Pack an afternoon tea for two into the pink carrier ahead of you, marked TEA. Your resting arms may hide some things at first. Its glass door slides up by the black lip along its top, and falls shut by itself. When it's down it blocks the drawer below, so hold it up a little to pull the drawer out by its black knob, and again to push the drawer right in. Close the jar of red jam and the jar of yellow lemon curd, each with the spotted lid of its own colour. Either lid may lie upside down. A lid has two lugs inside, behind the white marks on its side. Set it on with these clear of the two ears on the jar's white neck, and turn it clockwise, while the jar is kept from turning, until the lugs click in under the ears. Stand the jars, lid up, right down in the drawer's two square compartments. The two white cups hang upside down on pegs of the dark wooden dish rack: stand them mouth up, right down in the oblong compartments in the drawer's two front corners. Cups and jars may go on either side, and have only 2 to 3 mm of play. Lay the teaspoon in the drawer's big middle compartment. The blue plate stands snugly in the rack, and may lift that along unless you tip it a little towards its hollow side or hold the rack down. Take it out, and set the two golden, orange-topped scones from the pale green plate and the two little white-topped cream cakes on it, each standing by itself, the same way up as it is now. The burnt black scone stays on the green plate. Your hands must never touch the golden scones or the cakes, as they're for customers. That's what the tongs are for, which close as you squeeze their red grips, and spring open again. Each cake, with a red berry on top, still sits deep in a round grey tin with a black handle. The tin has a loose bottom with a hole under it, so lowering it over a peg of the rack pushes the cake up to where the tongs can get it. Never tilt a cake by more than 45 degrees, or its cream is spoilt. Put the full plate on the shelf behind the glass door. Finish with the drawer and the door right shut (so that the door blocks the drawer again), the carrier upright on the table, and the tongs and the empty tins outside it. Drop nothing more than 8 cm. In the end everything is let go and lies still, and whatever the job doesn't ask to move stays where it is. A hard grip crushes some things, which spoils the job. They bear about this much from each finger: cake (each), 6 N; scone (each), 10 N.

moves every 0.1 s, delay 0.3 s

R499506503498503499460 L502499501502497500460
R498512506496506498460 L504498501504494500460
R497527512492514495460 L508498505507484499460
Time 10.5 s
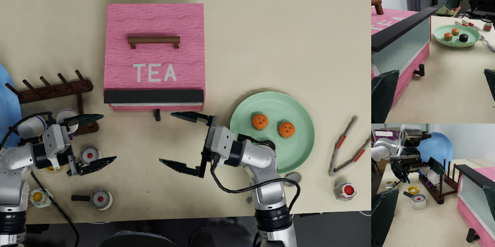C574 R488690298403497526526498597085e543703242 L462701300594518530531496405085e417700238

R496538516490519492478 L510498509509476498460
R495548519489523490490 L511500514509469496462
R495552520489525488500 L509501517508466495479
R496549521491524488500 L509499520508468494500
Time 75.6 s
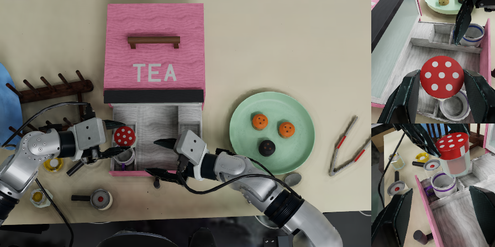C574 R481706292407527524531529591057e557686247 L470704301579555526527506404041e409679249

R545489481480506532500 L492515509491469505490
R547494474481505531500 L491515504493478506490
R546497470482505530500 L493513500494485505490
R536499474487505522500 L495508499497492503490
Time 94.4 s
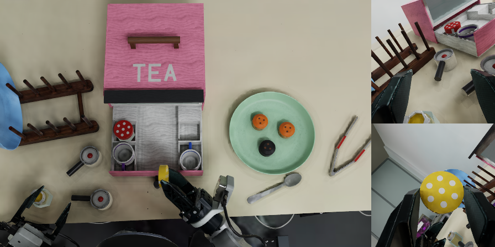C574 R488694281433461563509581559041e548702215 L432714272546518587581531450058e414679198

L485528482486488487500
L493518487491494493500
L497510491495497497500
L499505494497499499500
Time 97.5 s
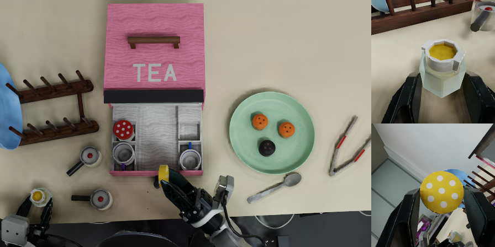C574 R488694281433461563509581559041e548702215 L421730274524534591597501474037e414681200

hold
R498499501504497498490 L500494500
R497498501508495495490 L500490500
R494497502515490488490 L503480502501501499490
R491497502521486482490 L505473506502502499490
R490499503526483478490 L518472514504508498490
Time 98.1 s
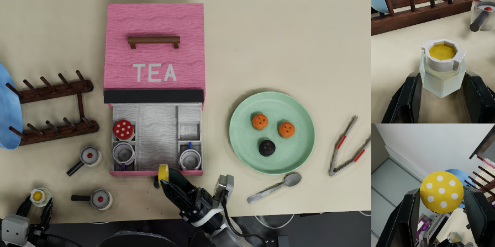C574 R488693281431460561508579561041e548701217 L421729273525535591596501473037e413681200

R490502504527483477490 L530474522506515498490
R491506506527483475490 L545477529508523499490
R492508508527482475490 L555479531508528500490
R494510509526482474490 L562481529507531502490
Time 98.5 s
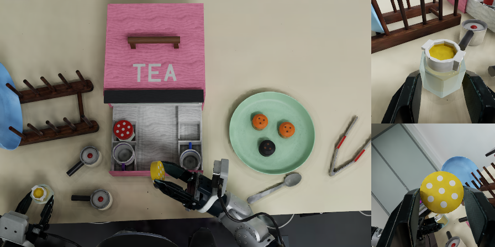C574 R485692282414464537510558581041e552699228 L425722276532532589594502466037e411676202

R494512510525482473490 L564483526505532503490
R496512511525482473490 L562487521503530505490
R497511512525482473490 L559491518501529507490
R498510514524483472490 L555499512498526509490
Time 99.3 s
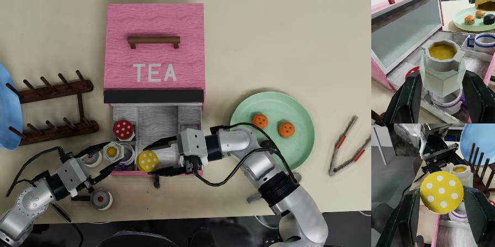C574 R479696287404521482481498598041e551686256 L466708294581525552550517415037e406685229

R501511513515491481490 L515513499496507507490
R502510511509496489490 L507506499498503504490
R501506509506499495490 L503500501
R500500507503501499490 L502497502
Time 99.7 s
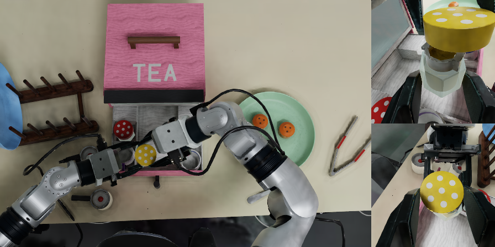C574 R478700290421555473459486590041e545678266 L479713294587536534530516406037e409689240

R500496506 L502494502
R500494506 L502494502
R500494506 L501494502
R500494506 L501494502
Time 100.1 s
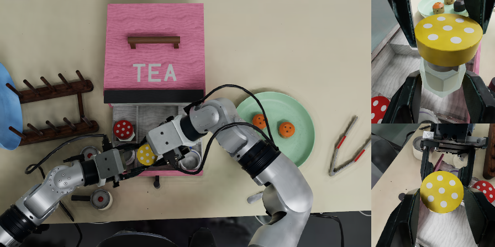C574 R479704291427562472455486588041e543677268 L480715293586540532528515405037e410690241

R500493506 L501496502
R499494505 L500497501
R499495505
R500497503
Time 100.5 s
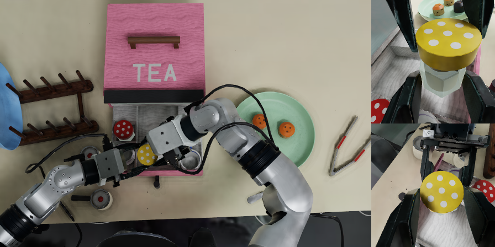C574 R479704291427562473455486588041e543677268 L480714293586539532528516405037e410690241

R500498502
hold
hold
hold
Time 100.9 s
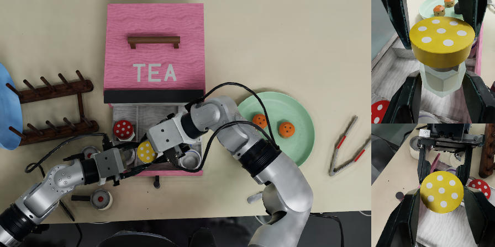C574 R479703292426562474456485588041e543676268 L480713294586539532528517405037e410689242

hold
R501501498500500501490
R502502497501500502490
R502503496501500503490
R502503496501500503490
R501502497
hold
R499501499
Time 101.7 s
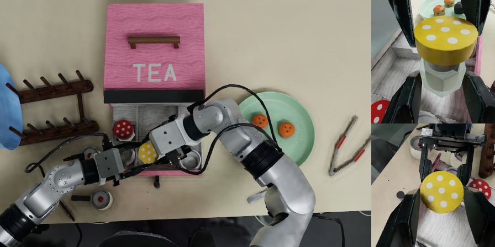C574 R479703291425561475456483588041e544677267 L480714294586539532528516405037e410689242

R500503500
R499504500
R499505501
R499506501
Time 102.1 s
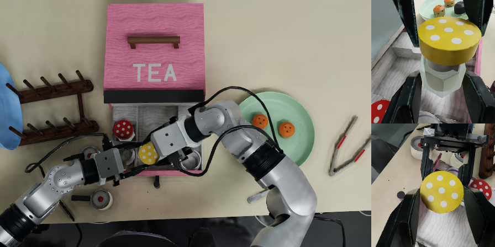C574 R480704291424561475456482588041e545677266 L480714294586539532528516405037e410689242

R499507501
R499507501
R499508501
R499508501
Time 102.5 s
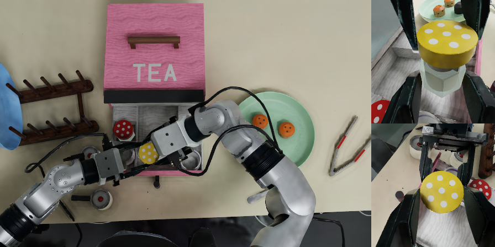C574 R479704291424560475457481588041e544678266 L480714294586539532528516405037e410689242

R499508500
R500506500
R500505499
R500505499
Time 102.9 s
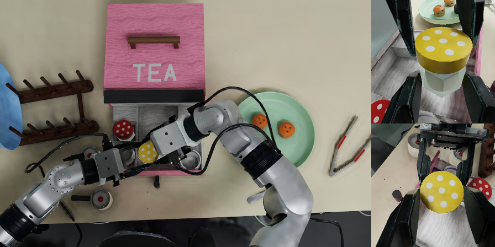C574 R479706292424560475457481588041e544679267 L480714293586539532528516405037e410689242

R501505499
R501505499
R501504499
R501503499
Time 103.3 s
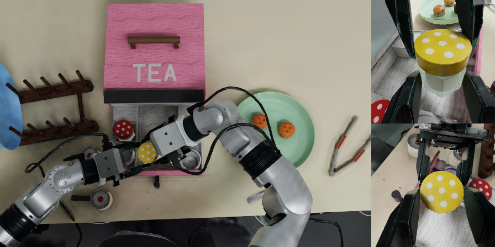C574 R479706292424560475456481588041e543679267 L480714293586539532528516405037e410689242

R501503500
R501502500
R500500500
L501498501
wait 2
R500501500499503501490
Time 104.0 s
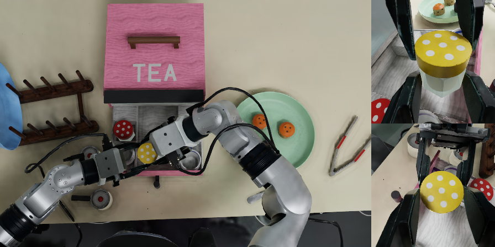C574 R478707292424560475457481588041e543679267 L480714293586540532528516405037e410689241

R500502500499507502490
R500501500497513504490 L501498501
R500500500496518504490 L501497501
R500500500496521504490 L501497501
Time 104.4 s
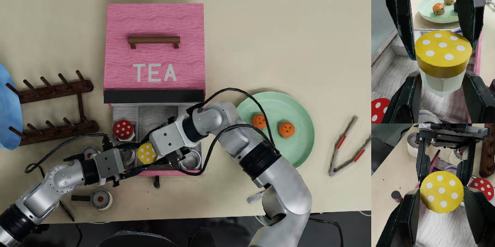C574 R478707292423559476458481589041e544679266 L480714293586540532528516405037e410689241

R500499500496522503490 L501498501
R500499500495522503490 L501498501
R499499500495522503490 L501498501
R500499500495522503490
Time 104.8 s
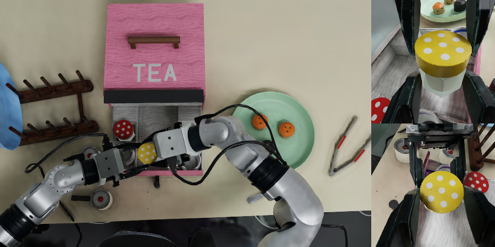C574 R478707292417555492479482596041e549681262 L480714293586540532528516405037e410689242

R500500500500500500490
R500500500500500500490
hold
R501503497499503500490 L500502497
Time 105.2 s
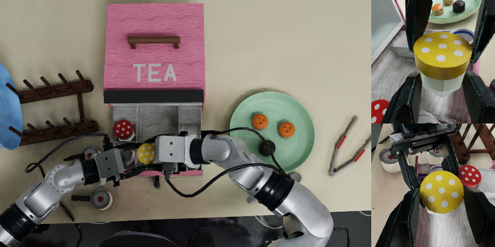C574 R478706293415552510502485599041e552682257 L480714293586539532528516405037e410689242

R500502498 L500501498
R500502498
R500502498
R500502498
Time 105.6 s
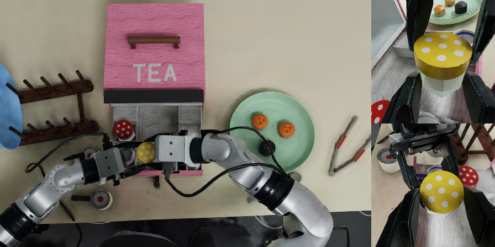C574 R478706293415552510502483599041e552682257 L480714294586539532528516405037e410689242

R500501499497504501490
R501501499497508501490
R501500500497514502490
R500500500500500500490
R500500500500500500490
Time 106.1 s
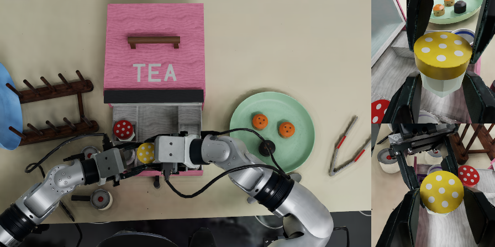C574 R478706293415552511504484599041e552682257 L480714293586540532528516405037e410689242

hold
R500502499
hold
hold
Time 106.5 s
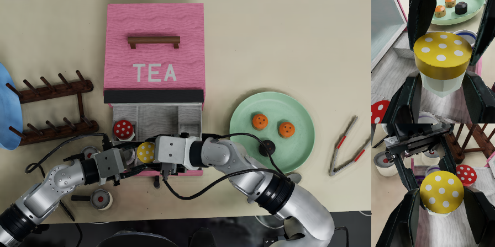C574 R478706293415551515509485598041e553683256 L480713294586539533529517406037e410689242

R501501499499504500490
R501501499498508501490
R500500500497514502490
R500500500500500500490 L499500502
R500500500500500500490 L499500502
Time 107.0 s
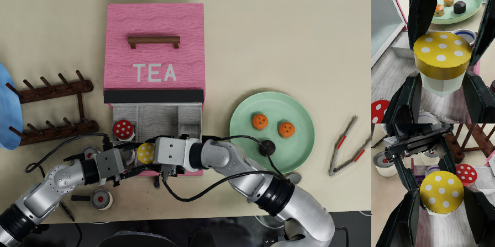C574 R478706293416551517511485598041e553683256 L480714293586539532527516405037e410689242

hold
R500501498
R500501499
hold
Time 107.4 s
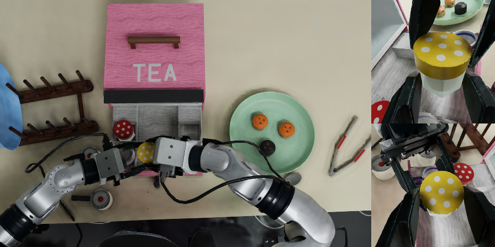C574 R478706293416550522517486597041e553684255 L480713294586539533528516405037e410689242

hold
R500501499499503501490
R500501500498506501490
R500500500498511502490
R500500500500500500490
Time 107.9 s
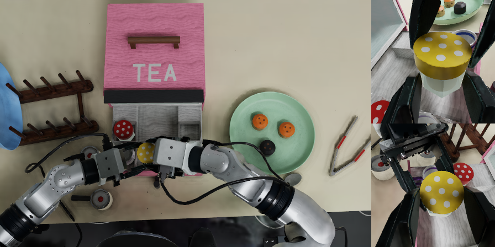C574 R478706293416550523518486597041e553684255 L480714293586539532528516405037e410689242

R500500500500500500490
hold
R500502499
R500501499
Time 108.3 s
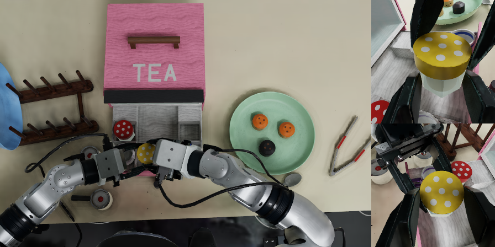C574 R478706293417549528524487596041e553685254 L480714293586539532528516405037e410689242

hold
R500501499499503500490
R500501499498507501490
R500500500498512502490
R500500500500500500490
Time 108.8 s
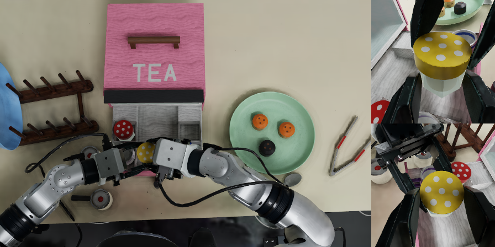C574 R478706293417549528524486596041e553685254 L480714293586539532528516405037e410689242

R500500500500500500490
hold
hold
hold
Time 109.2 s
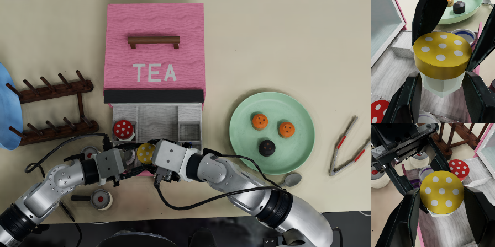C574 R478706293419549533531488594041e553687253 L480714293586539532528516405037e410689242

hold
hold
R500501500499503500490
R500501500499506501490
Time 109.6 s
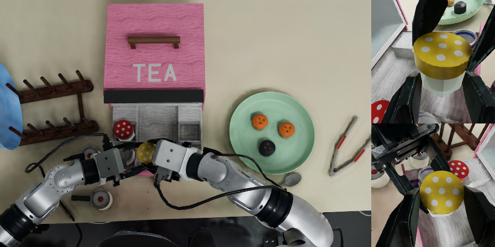C574 R478706293419549533531488594041e553687253 L480714293586539532528516405037e410689242

R500500500498509502490
R500500500500500500490
R500500500500500500490
hold
hold
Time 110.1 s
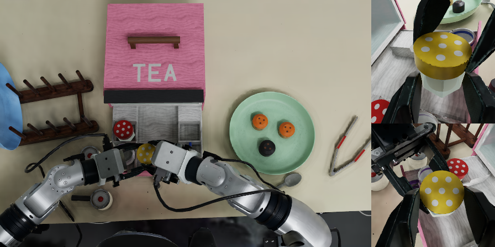C574 R478706293421548537537490592041e553688252 L480714293586540531527516405037e410689242

hold
hold
R500501500500499499490
R500501500499498498490
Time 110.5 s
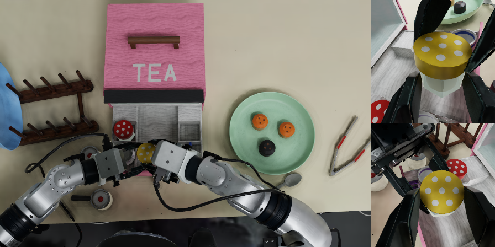C574 R478706293421548537537489592041e553687252 L480714293586539532528516405037e410689242

R500501500499495496490
R501501499498494495490
R501501499498493494490
R501501499498493494490
R501501500499493494490
R501501500499493495490
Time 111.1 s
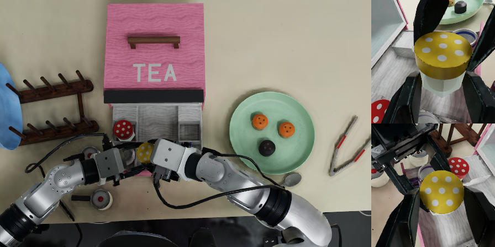C574 R478706293421552533532489594041e552686254 L480714294586539532528516405037e410689242

R501501500500494497490
R501500500500494498490
R501500500501494499490
R501500500501494499490
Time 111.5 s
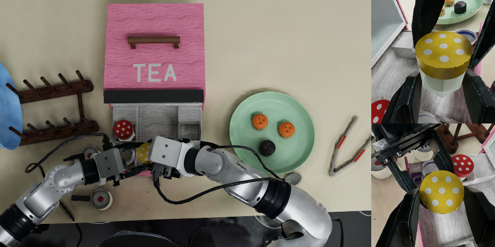C574 R478707293422557526524489596041e552683257 L480714294586539532528516405037e410689242

R500500500501494499490
R500500500501494498490
R501500500501495499490
R501500500501496499490
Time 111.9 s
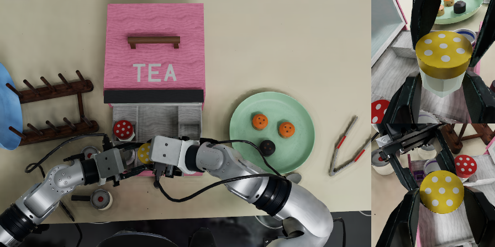C574 R478707293422558521518489598041e552682258 L480714293586539532528516405037e410689242

hold
hold
hold
hold
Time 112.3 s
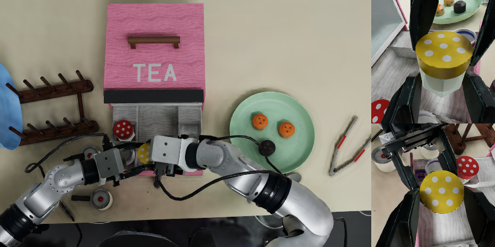C574 R478707293421559517512488598041e552681258 L480714293586539532528516405037e410689242

R500500501499503500490
R500500501499507501490
R500500501498514502490
R500499501498518503490
R500499501498521503490
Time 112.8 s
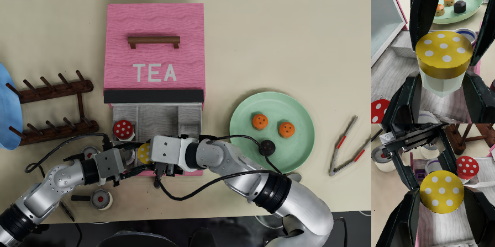C574 R478707293421559518514488598041e552681258 L480714293586540532528516405037e410689242

R500498500498521502490
R500498500497521502490
R500497500497521503490 L502499499
R500497500497521503490 L502499499
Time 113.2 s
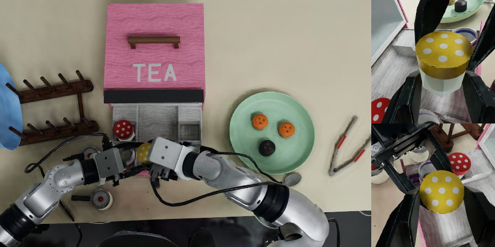C574 R478707293424557532533491594041e551685256 L480714294586540532528516405037e410689242

R501498499498521503490
R501498499498521503490
R500498499498520503490
R499499499498516503490
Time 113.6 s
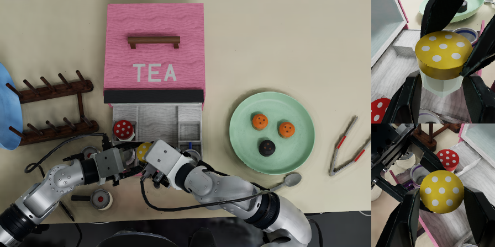C574 R478707294435556552560495580041e545694255 L480714294586540533528516406037e410689242

R498499499498513503490
R498499499498508502490
R500500500500500500490
R500500500500500500490
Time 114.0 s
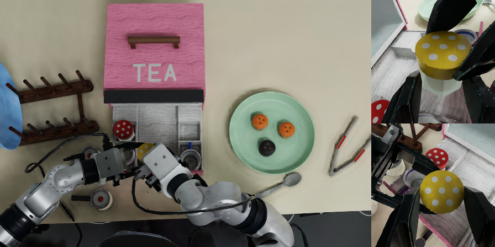C574 R479707294447555565576498565041e540699253 L480714293586539532528516405037e410689242

hold
hold
hold
hold
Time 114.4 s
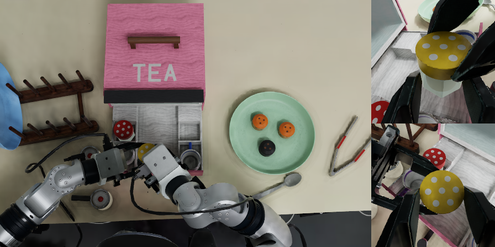C574 R479707294449555566579498562041e539700253 L480714293586539532528516405037e410690242

L499501500500500500523
L499501500500500500523
L498502500499500501519
R498498501 L499504498
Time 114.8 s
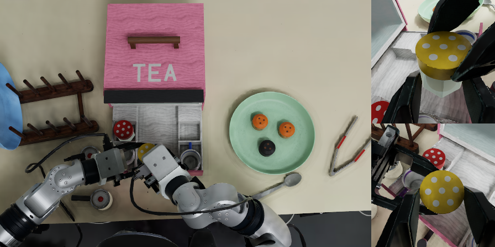C574 R479707294449555566579498562041e539700253 L480714293586539532528516405037e410690242

R498498501 L499504498
R499497501 L499504498
R499497501 L499503499
R499497501 L499503499
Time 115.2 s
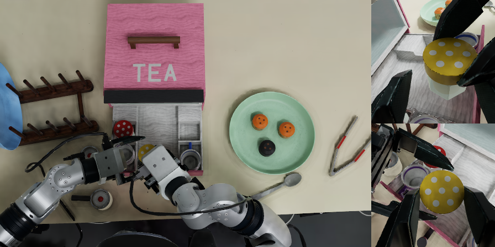C574 R479708293450556566579498562041e539700252 L480713294586538533528517406058e410689242

R500498501 L499503499
L495500498
L491498496
R505499507500503500490 L482492494501499499500
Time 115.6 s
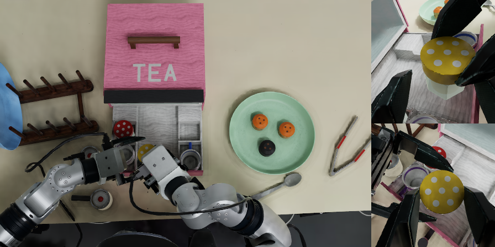C574 R479707294450556566579498561041e539700253 L480713294586539532528517405058e410689242

R510499513499505500490 L476487492501497498500
R523502527497511498490 L469484498502489495500
R533504536496515497490 L468481505503481492500
R541506538493517496490 L464477514504471488500
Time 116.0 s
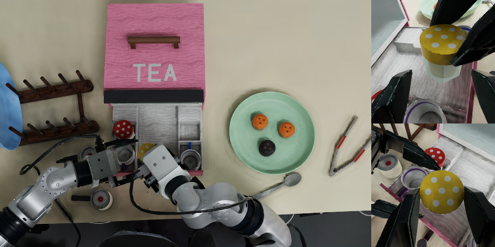C574 R479707295451555567580498560041e539700253 L475713292585540533529516406058e408686238

R544508535490517495490 L461473517505466486500
R536508524490513496490 L458472514505464484500
R528509514491509497490 L456471510506465484500
R516505505494504499490 L465475507506473488500
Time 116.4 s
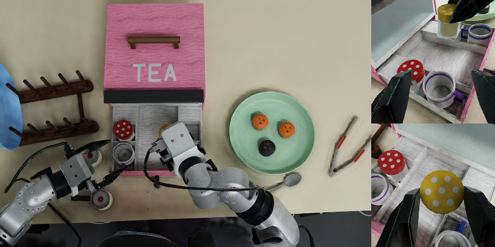C574 R491708306465561571589497546041e542696255 L463709293577534554554511417058e404680228

R508501503 L474480504505481491500
R503499501e497503500 L487488502503490495500
R503499502e496504499 L494495501501495498500
R503499502 L498498500
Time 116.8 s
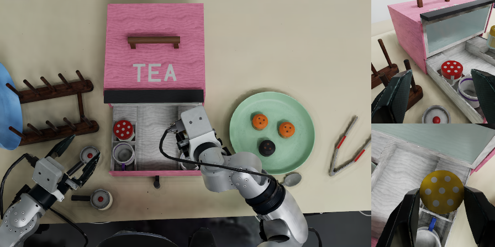C574 R500711310473569568593499537041e545693256 L449702297555520581582502443058e404678219

R504500502
R502500501 L499502499e502504497
L499502499e502504497
L499502499
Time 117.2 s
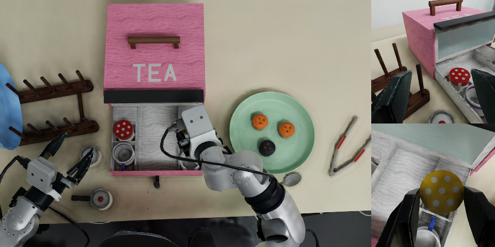C574 R500711310473569567593500537041e544694256 L447699297550517585586501449058e405677217

hold
hold
hold
hold
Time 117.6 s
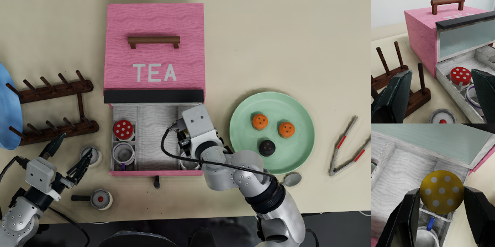C574 R500711310473569567593500537041e544694256 L447700297549517585587500450058e405678217

hold
R499502499
R498504498
R498506498
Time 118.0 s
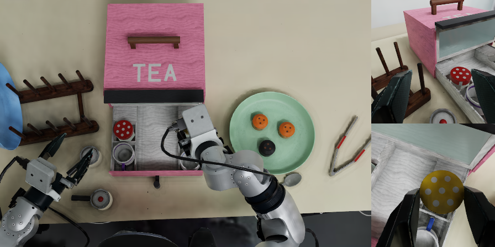C574 R500711310473569568593499537041e544694256 L447700297550517585586501449058e405678217

R497506498
R497506498
R497505499
R498505499
